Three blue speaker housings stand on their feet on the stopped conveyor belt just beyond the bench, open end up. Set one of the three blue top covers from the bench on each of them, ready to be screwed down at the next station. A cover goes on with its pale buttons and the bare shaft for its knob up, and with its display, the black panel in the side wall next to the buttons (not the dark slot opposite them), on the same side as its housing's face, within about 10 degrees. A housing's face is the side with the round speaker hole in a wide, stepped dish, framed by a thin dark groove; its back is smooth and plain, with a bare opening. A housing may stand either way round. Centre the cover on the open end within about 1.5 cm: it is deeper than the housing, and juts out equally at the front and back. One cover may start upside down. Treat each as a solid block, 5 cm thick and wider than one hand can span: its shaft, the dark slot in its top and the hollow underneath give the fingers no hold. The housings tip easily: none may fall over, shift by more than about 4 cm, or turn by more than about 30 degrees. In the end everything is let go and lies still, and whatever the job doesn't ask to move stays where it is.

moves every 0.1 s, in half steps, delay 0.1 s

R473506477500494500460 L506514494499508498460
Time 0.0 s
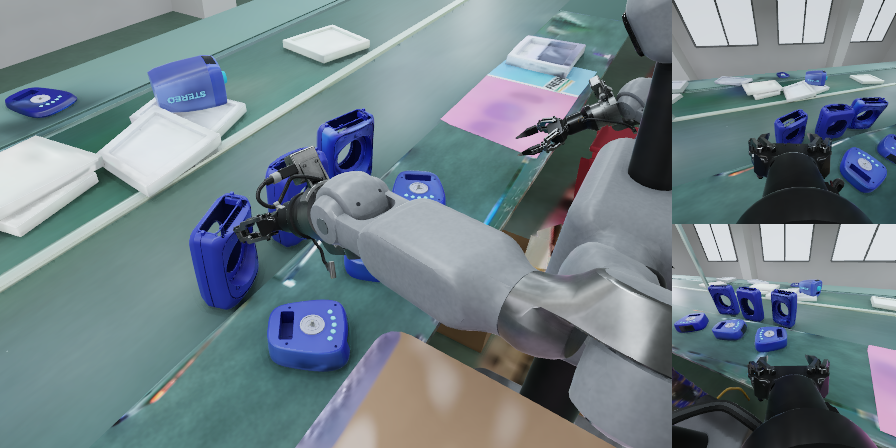C540 R618683548419555520521497598088e736653467 L464644421447556564576498565088e561585307

R444510456500488500460 L509526489497514495460
R406516426500478500460e503466547 L510542479494522492460e502488506
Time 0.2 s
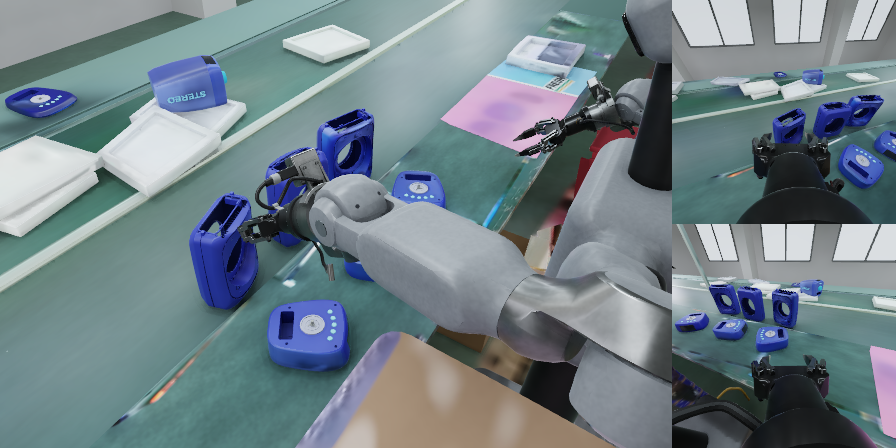C540 R613685544418555517518496598058e736652469 L465647421452558566580498560058e561586307

R388520409501472502460e498454569 L513548477493530490460e500480514
R380528395499466498460 L511560466489532488460
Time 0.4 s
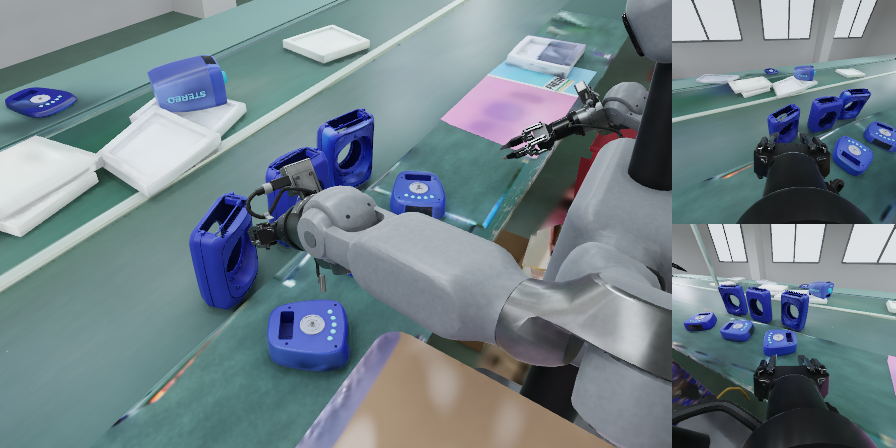C540 R602686536416554510509495600034e736650476 L467651420462561570587497550034e561585307

R378526394500466500466 L511562466489532488466
R376524396501466502483 L509560467489534491483
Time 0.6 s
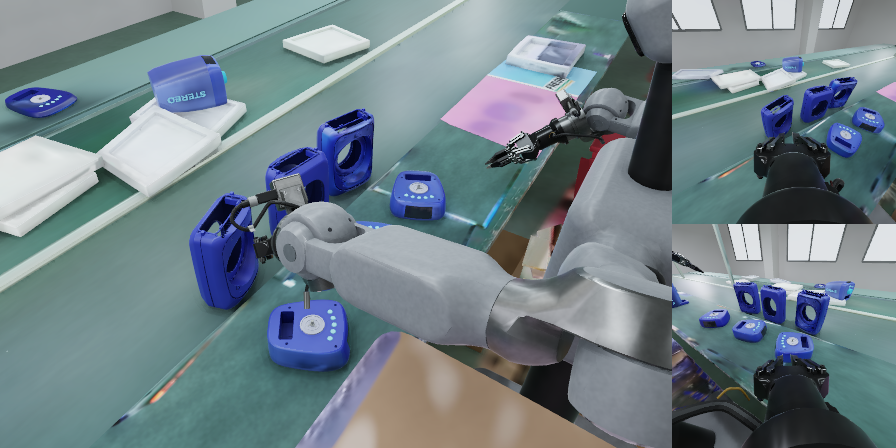C540 R590689526416555500497495600002e733647486 L469657417474565572592495539002e559585309

R378524394498466501500e439456645 L512560468487536492500e461492531
R379524396500464500500e413440660 L511558471487536492500e455490538
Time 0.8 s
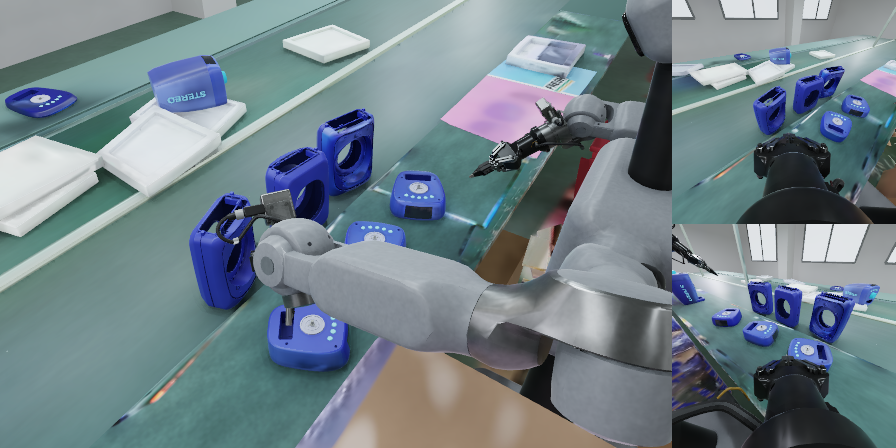C540 R577691515416553490486495599000e727644501 L471664415486568572596493525000e555585311

R382530397499464498500 L511560471484536494500
R383528403500466500500 L513560472484536494500
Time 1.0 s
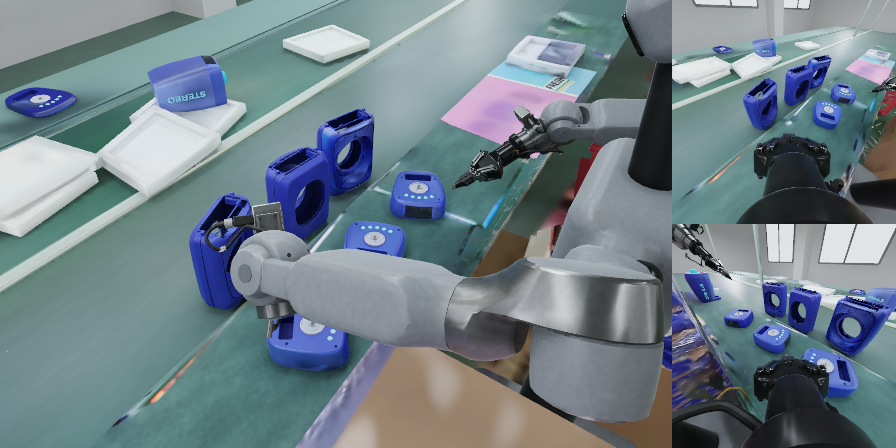C540 R567693506417553482476495597000e719639513 L473668413495571570598492515000e552584314

R383526405502466499500 L514558474485536496500
R383528405502466499500 L513558472484536498500
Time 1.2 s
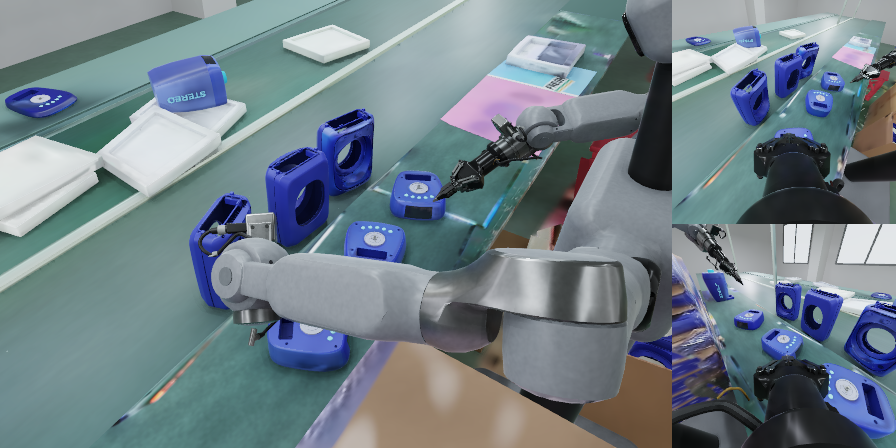C540 R552695493421553469461495592000e698629532 L475675410508576565600491499000e546584319

R381530409502468499500 L513560472484536498500
R382534411502470499500 L514558474484536498500
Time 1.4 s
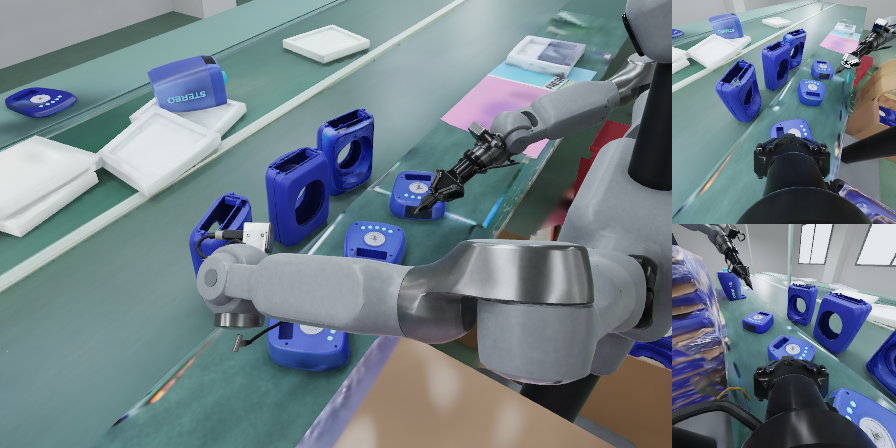C540 R540698483425553460450495586000e677622541 L477681407517579559598490486000e541585323

R380530412500470500500 L515560473486534500500
R377528412500472500500 L516560474487532502500
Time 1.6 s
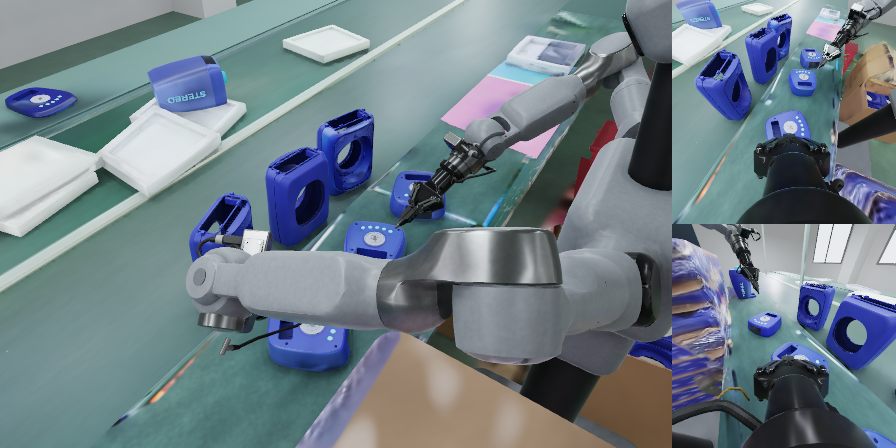C540 R529701473430553452441495580000e656619544 L478687405524582552596489474000e537585327

R376526413501474502500 L518560473487530502500
R373524412501476502500 L519558475488528503500
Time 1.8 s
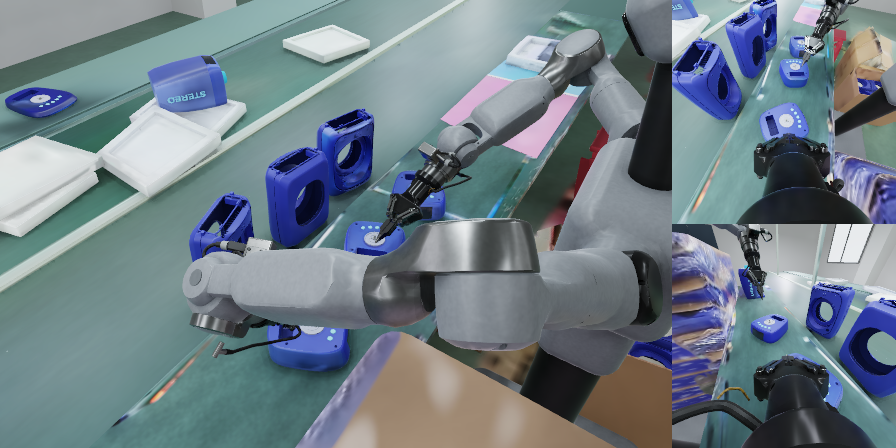C540 R517703463435553445433494574000e637619543 L480693402528584546592489464000e534586331

R374526414501478502500 L519558475491526504500
R377522419501482502500 L519556478492522503500
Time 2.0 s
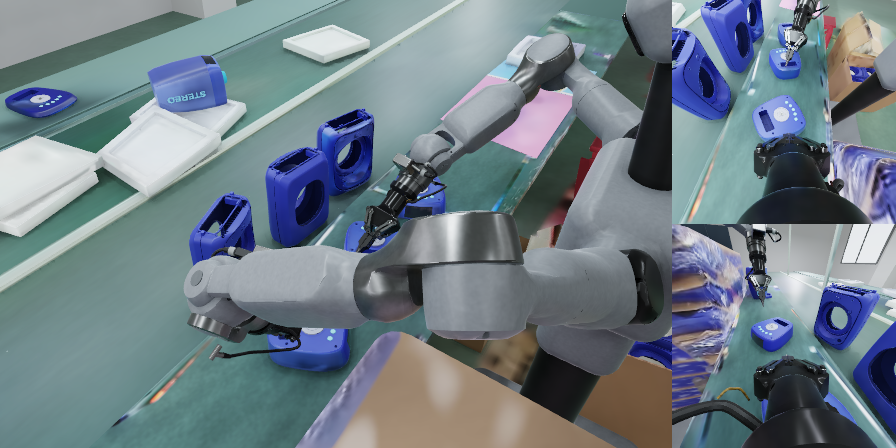C540 R505706453440553440426494567000e620621539 L482699400531587540589489455000e532587333

R383522424500486500500 L520554479492518503500
R408516446500492500500e412540449 L514540485494512502500
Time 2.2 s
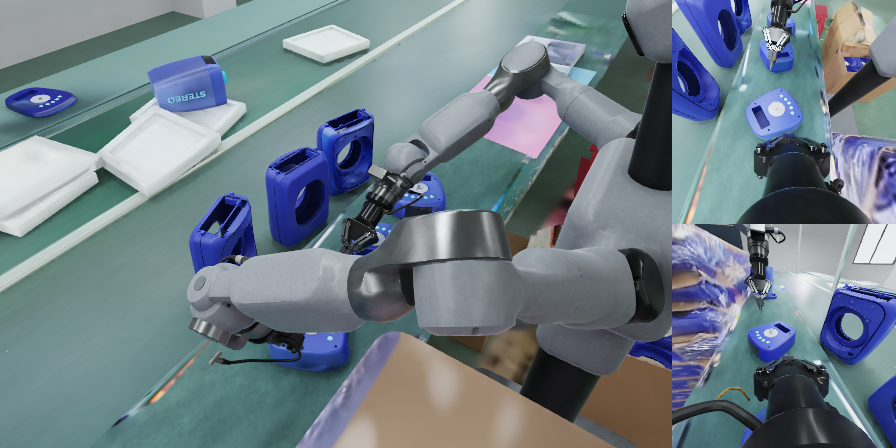C540 R494708444444553436422494563000e607624533 L483704398532588535586489450000e531588334

R432512464498496501500e441534460 L512528489497508499500
R465508488 L506516494
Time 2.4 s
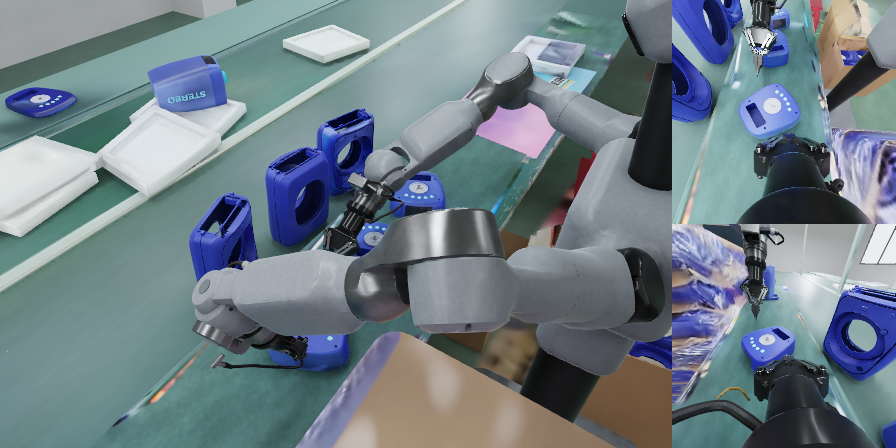C540 R487709440445553435421494561000e601627529 L485707397533588533584488447000e530588335

R488502496 L503506498e498496508
R497498502 Le500494507
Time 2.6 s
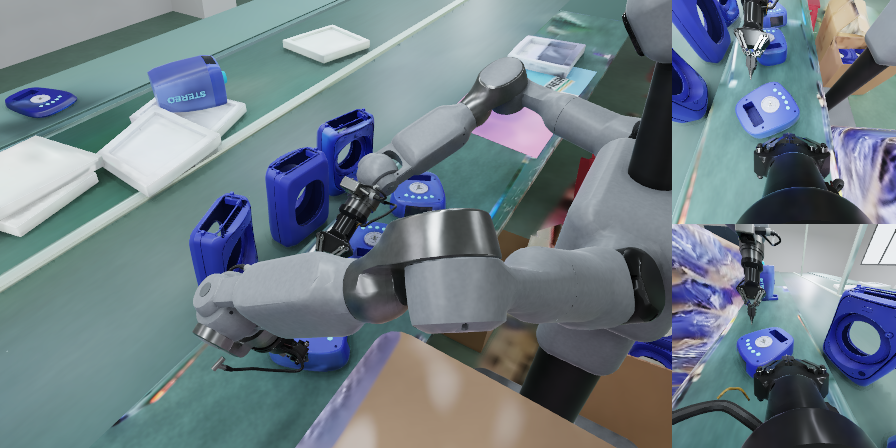C540 R485710439445553435421494561000e599628527 L485708397533588533584488447000e529588336

hold
hold
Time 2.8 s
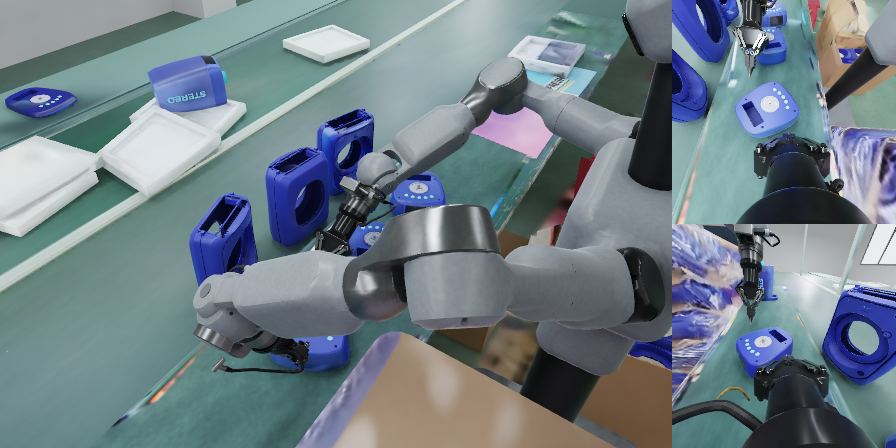C540 R485709439445552435421494561000e599628527 L485708396533588533584488447000e529588336

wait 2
R501514502 L500512500
R503528505 L499526498
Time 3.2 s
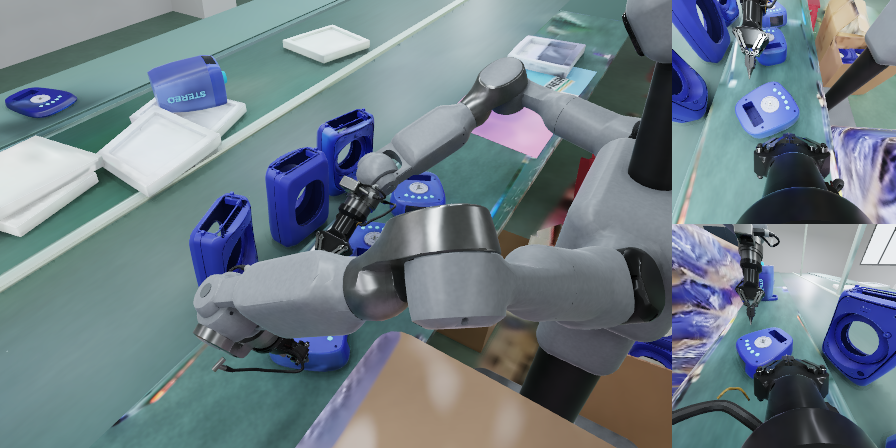C540 R485710439445552435421494561000e599629527 L485708397533588533584489447000e529588336

R508548504504496499500 L501544497497498499500
R509558503504492499500 L499552498496496498500
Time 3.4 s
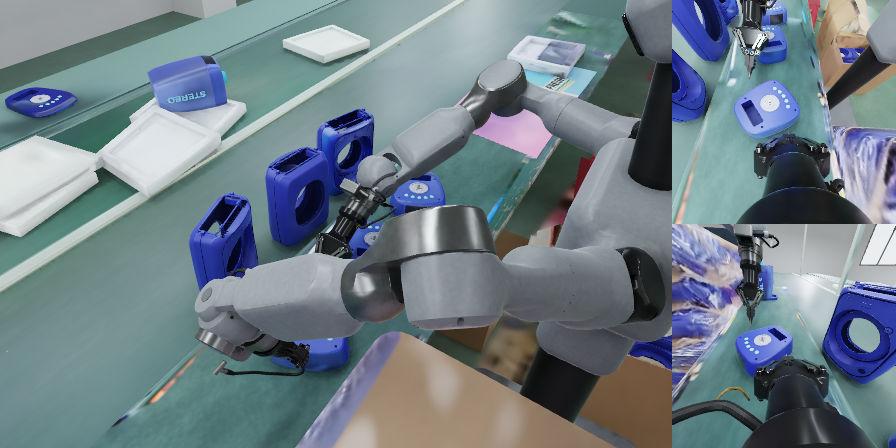C540 R486714440446553435421493561000e598631527 L485712397533588533584488447000e528589337

R509550492503490498500 L501546509495494496500
R507542486503490498500 L501536519497492495500
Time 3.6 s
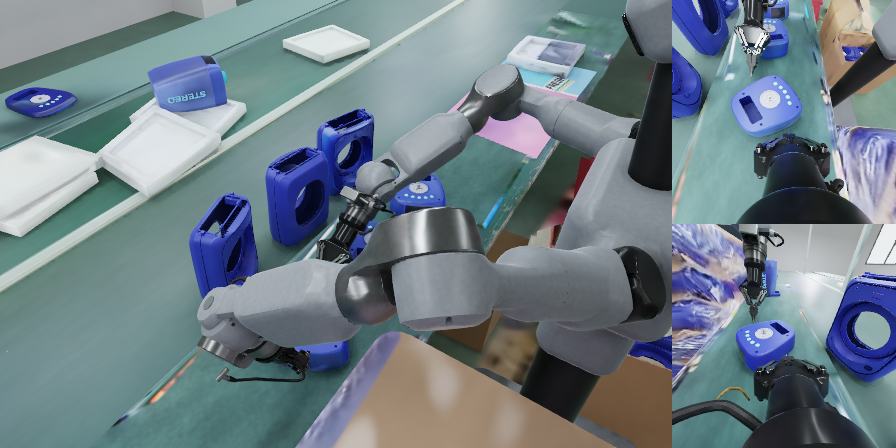C540 R487718440448553433419493558000e597632526 L485716397533588532585487449000e526591339

R506516477503492501500 L502514525
R506502477 L502500525
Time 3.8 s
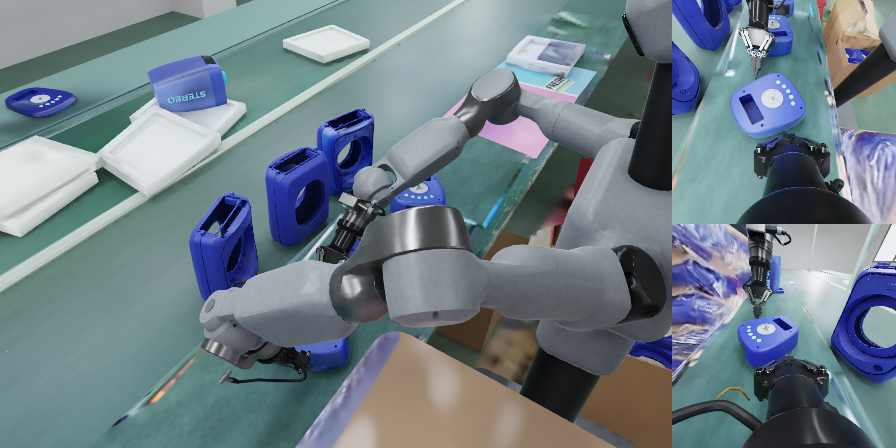C540 R488721437451554432417493555000e595634525 L486719399534588533586485451000e525592341

R506494477 L500492522
R506490477 L502492518
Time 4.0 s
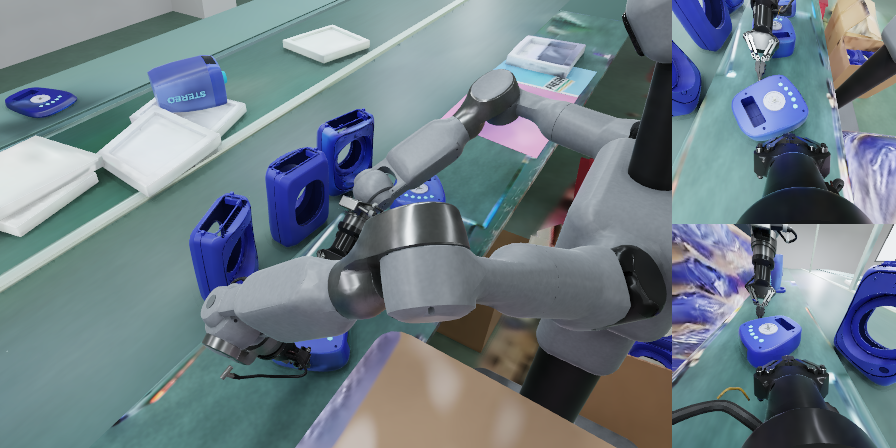C540 R488721435451554432417493555000e595634524 L485718402534588533586485451000e524592342

R505488482498498501500 L502492513503500501500
R507486478496496501500 L501490516
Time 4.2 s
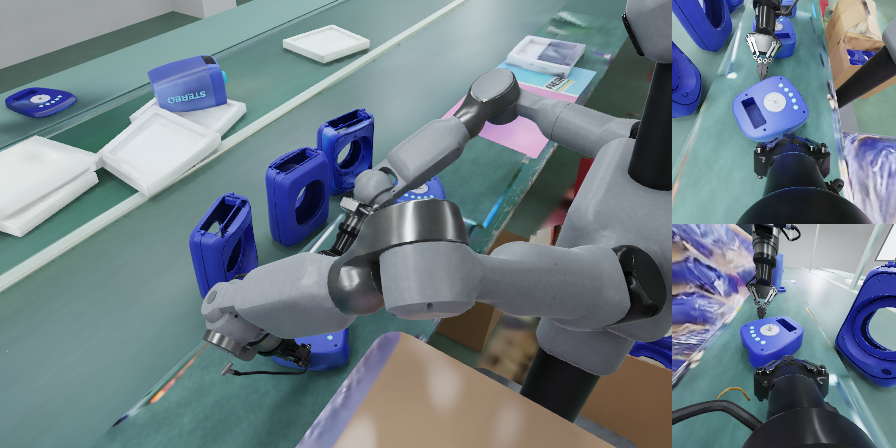C540 R488721435450555433417492555000e595633524 L486718402534589532586485452000e524591342

R507468478496494501500 L500470514507500500500
R507448478494494499500 L499452513509500499500
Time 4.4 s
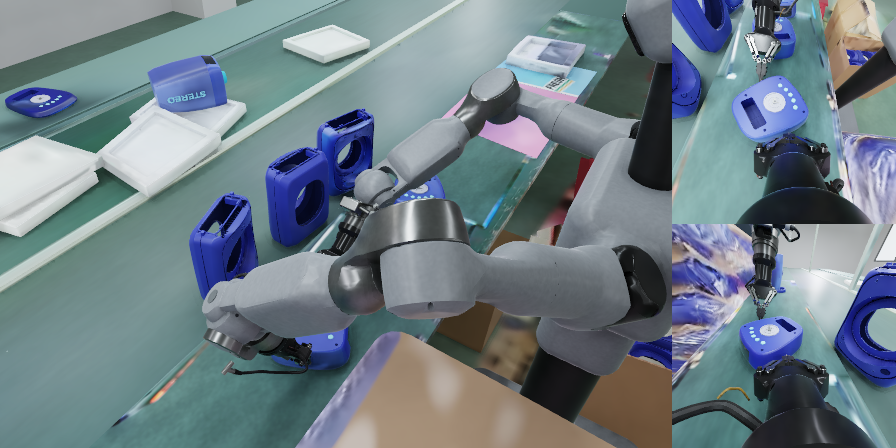C540 R489720435451554432417493555000e595632525 L486717402534588532586484451000e525591342

R507418481493494500500 L496420515513498501500
R508398483490494500500 L494400516516496502500
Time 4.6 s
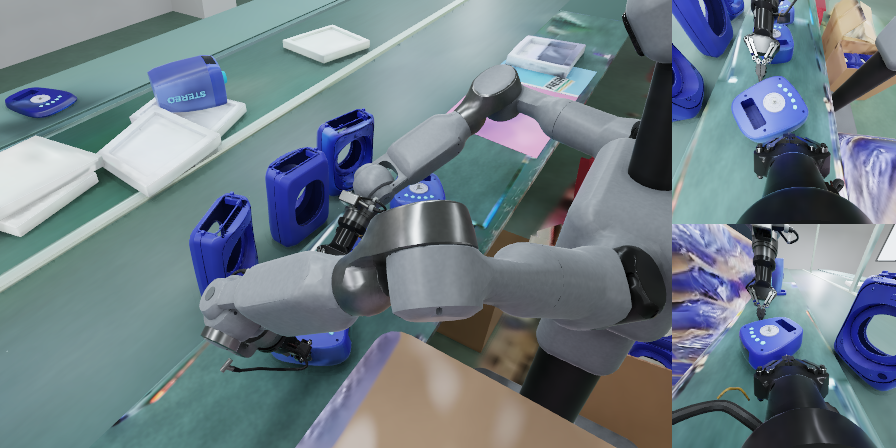C540 R488713435451553431416495555000e596629525 L486710402535587535586485451000e527589339

R509382484490496500500 L491382518517494500500
R510374486490498500500 L492376520519494499500
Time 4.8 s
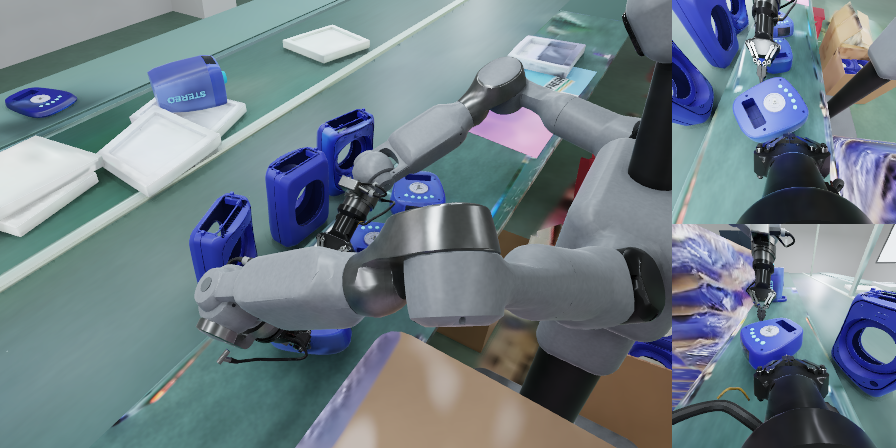C540 R488702435452551429416497555000e599625527 L486699402535585539587487452000e531586334

R510372490490502500500 L487372523520492501500
R510374493490504500500 L481372525520490501500e540470478
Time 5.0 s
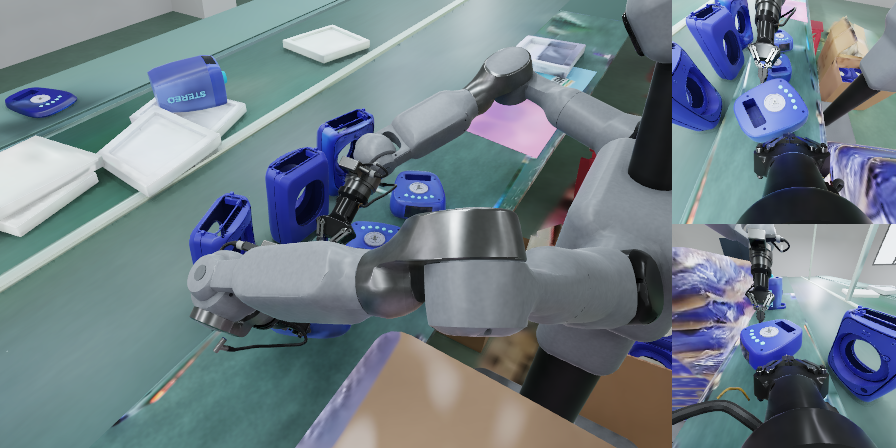C540 R488690436450550429418499557000e602620529 L486688403534583545588489453000e535584331

R504378502488508501500e534470518 L470374535518486502500e532468493
R497380507489510502500e533476516 L461380539517486503500
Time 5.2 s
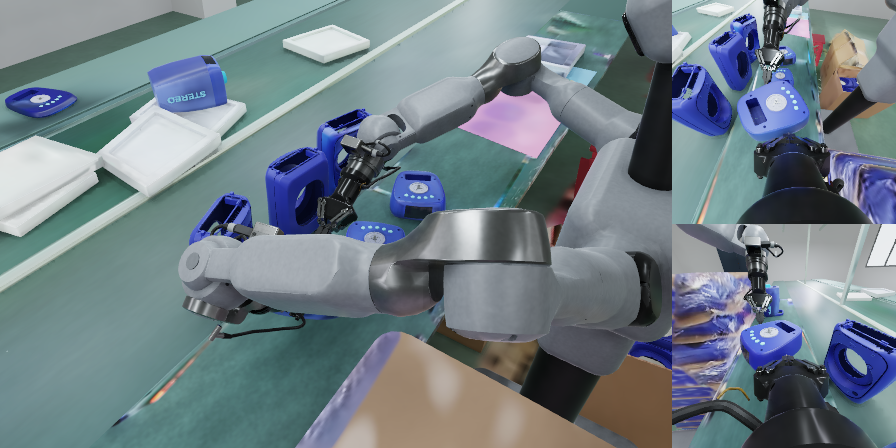C540 R488681438448548429419501559000e604617530 L484679405533580550589490456000e538582329

R483394518491514501500 L450390551516484502500
R470402530491516501500 L438400561516482502500
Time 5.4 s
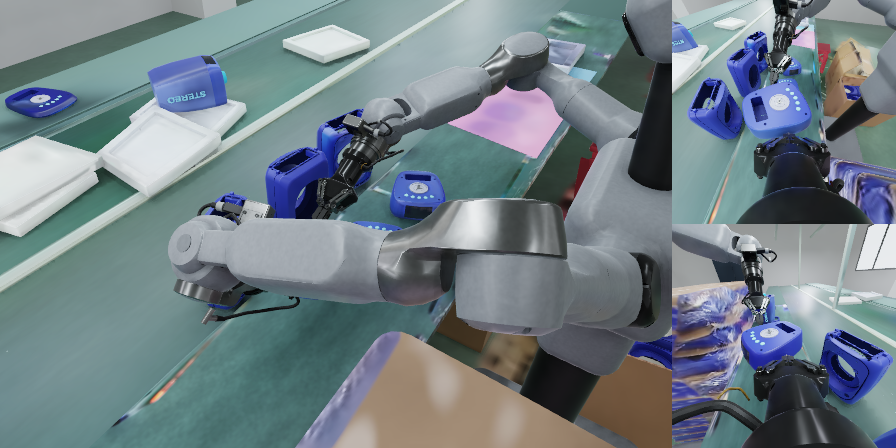C540 R486667442443545431424503565000e608615532 L479665409529577557592493462000e539580330

R453420541492518503500 L427420574513484501500
R440434548495518503500 L421436580510484500500
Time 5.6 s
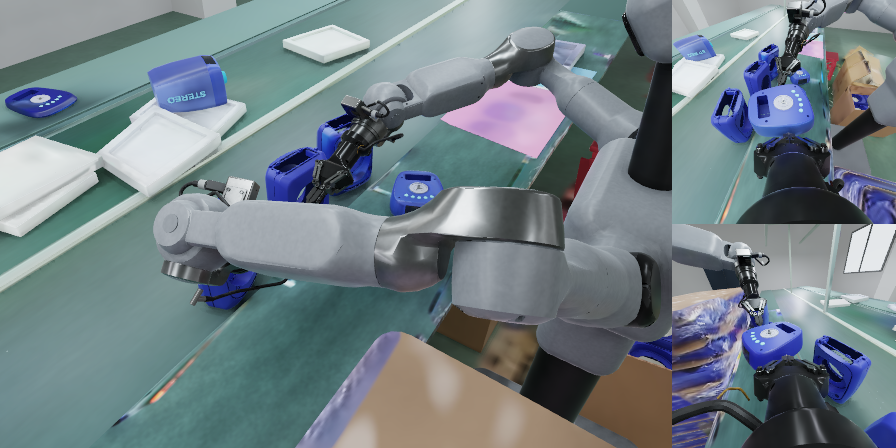C540 R481660448438543435429505571000e610613533 L472657415525575562595494468000e537579334

R429454553497518502500 L416458583508484502500
R422466553497518502500 L412472584507486503500
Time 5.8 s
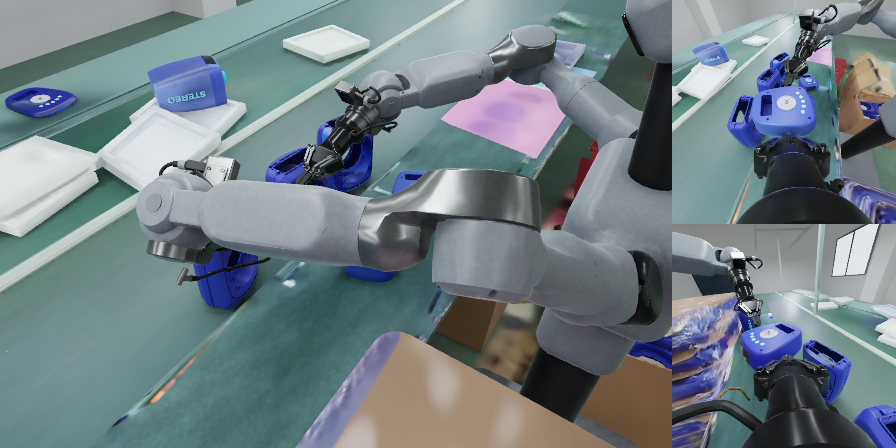C540 R473655455433543439435505576000e608612532 L463653423521573565596495474000e533579341

R416486554497516502500 L409490583504486502500
R413500557497516502500 L407502584503486501500
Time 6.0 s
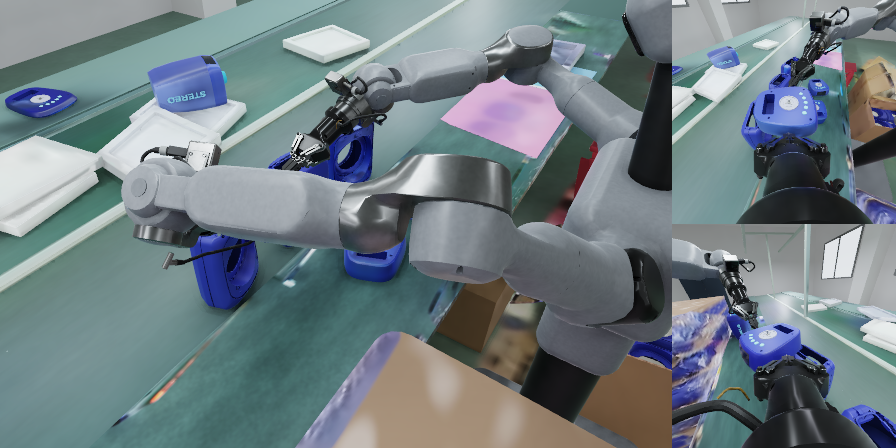C540 R464654462428542444440505580000e605613530 L454652430517573567598496479000e529581349

R420516549499516503500 L417516578501488502500
R427526542501514502500 L429526570499490503500
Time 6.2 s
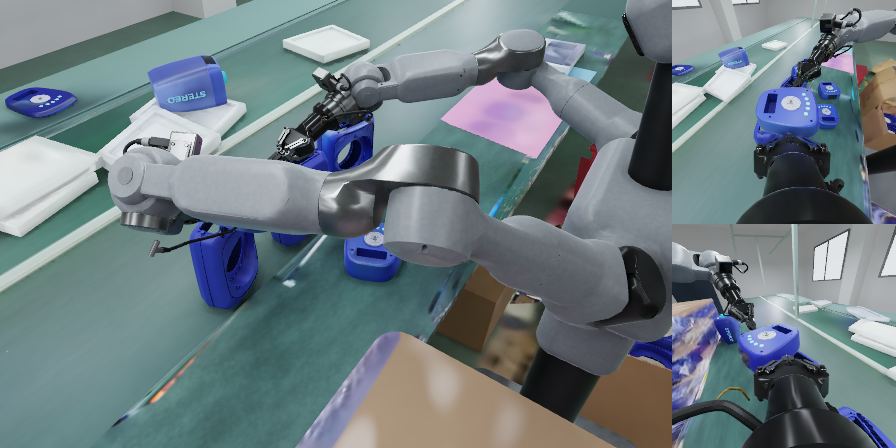C540 R456655469424541449446505584000e601614527 L445653437513573567599497484000e524585357

R449528525502508499500 L448526552500492500500
R465524512500504500500 L466524540500494500500
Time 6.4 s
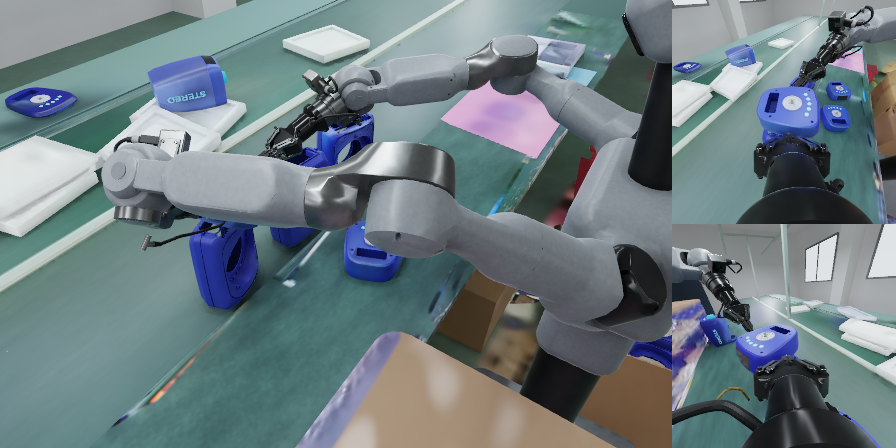C540 R449659474422542453450504586000e597616525 L439657442510573567599497488000e520588363

R483512497 L487510523
R497506488 L498498516
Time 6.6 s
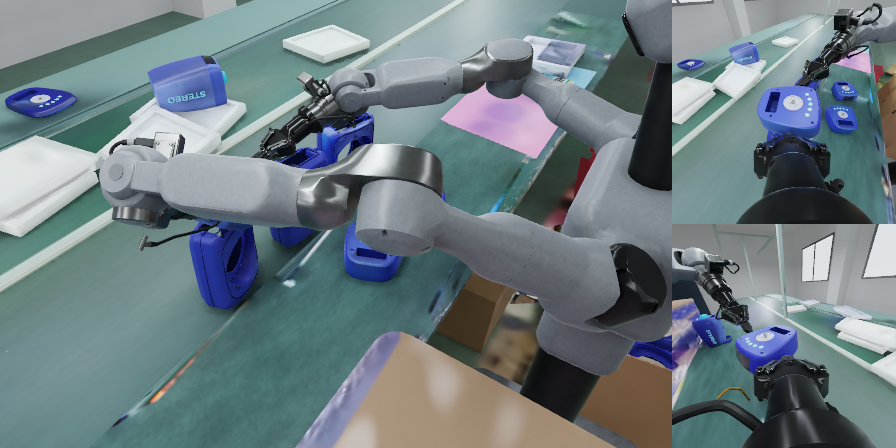C540 R447660475422541454451505587000e596617524 L437659443509574567599497490000e519590365

R500498483 L502492511
R502498482 L504494509
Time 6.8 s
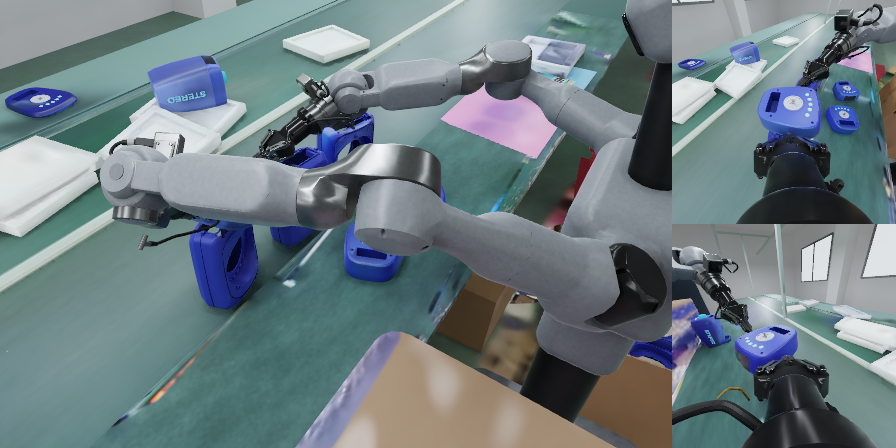C540 R447660475422541454451505587000e596618524 L436658443509574567599497490000e519590365

R502498482 L507496510
R502498482 L507496510
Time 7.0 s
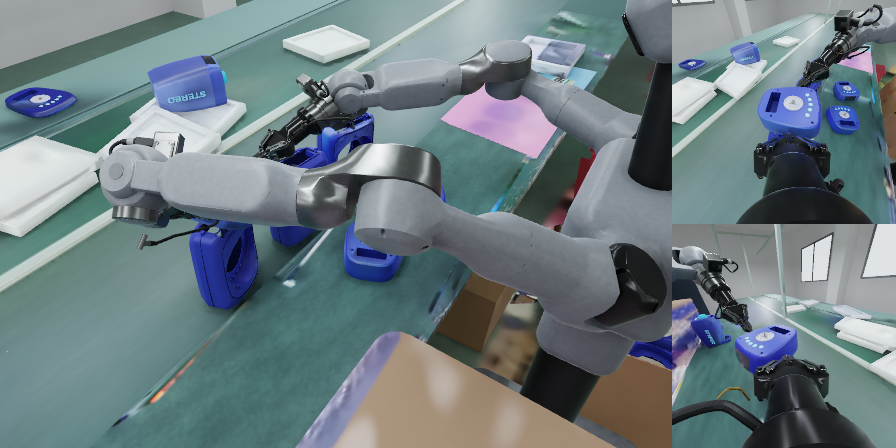C540 R447660475422541454451505587000e596618524 L436658443509574567599497490000e519590365

R502498484 L506496508
R502498484 L506496508
R502498484 L506496508
R502498484 L506496508
R503498483 L506496508
R502498484 L506496508
R502498484 L506496508
R498506487 L501504512501502502500
R495514489499498503500 L496512512
R487522495498500504500 L488518518499504503500
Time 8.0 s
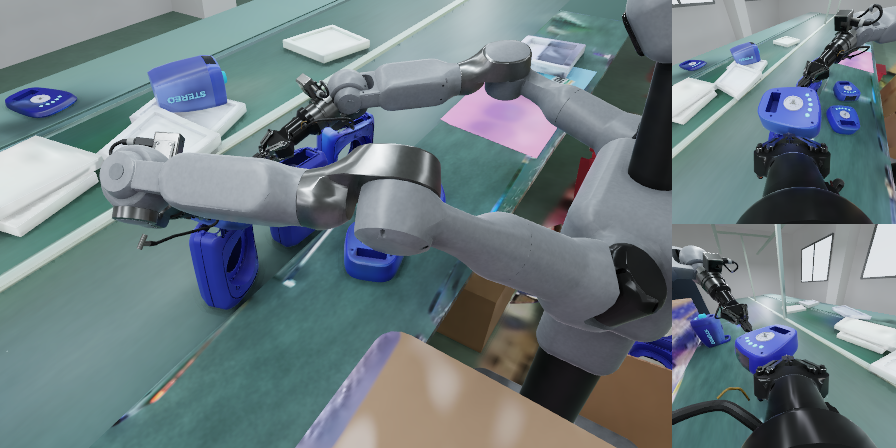C540 R447661476421541454451504587000e595618524 L436659443508574567599498490000e519591366

R479528497498500504500 L480520523499506506500
R482528498498500504500 L482518524501504504500
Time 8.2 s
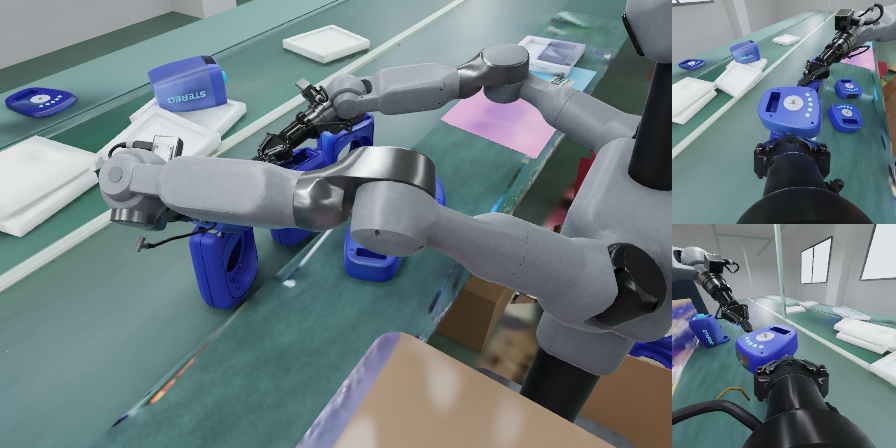C540 R444664477420539454452504587000e594621523 L433662445508575566599500488000e517593368

R488526493498500504500 L489520519501504502500
R497522488 L497516514
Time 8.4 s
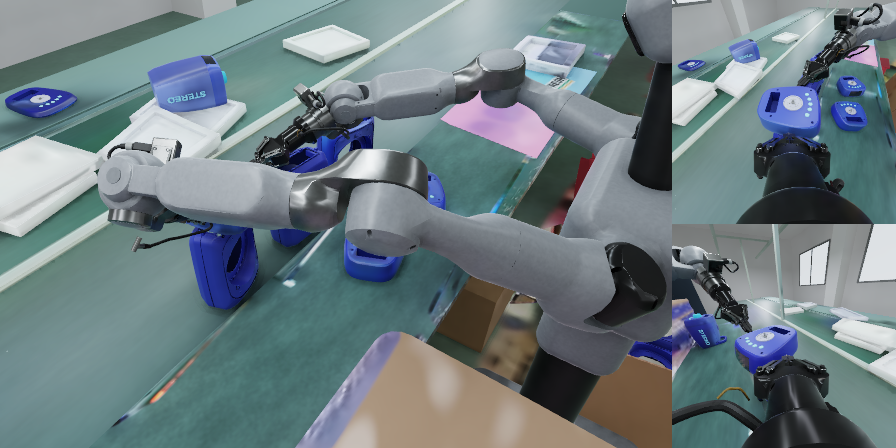C540 R443666478419537455452503588000e593623522 L432664446508575566599501487000e516596370

R500518486 L502514511
R500514486 L504510509
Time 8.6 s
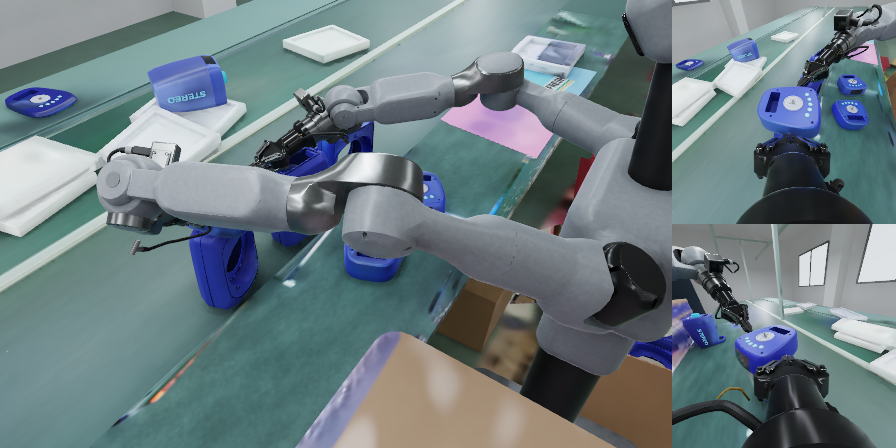C540 R443668478419537455452503588000e593624522 L431665446508575566599501487000e515597371

R500516486 L504512509
R501510494 L502510503500500500500
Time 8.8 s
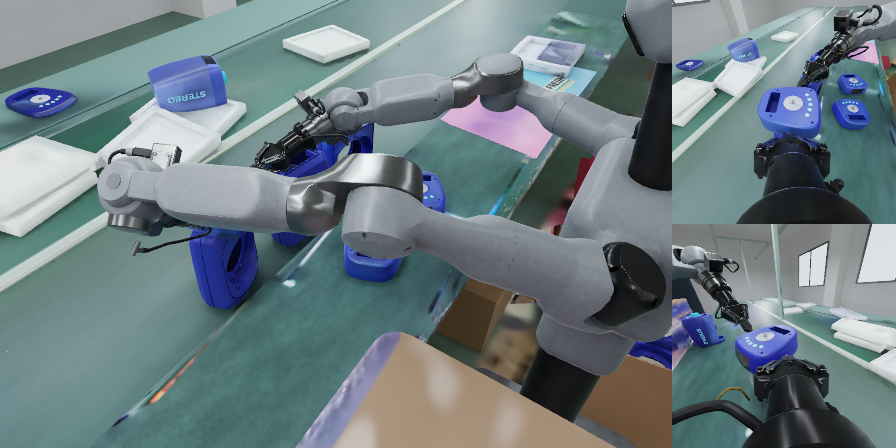C540 R443670478419537455452503588000e593624522 L431667446508575566599501487000e515597371

R499504503499500498500 L498504497
R503502512 L497502485
